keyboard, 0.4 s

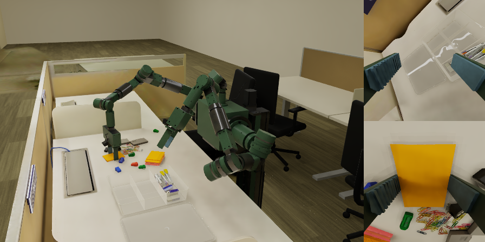R -372 777 1592, 0 100 0, -53 0 85, 75. L -68 512 1143, -53 82 -23, 18 38 91, 86. Base. Head -18 46. Camera 791, 0 34 94, 100 0 0

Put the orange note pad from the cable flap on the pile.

R> d21 r47 s3 q4 x11
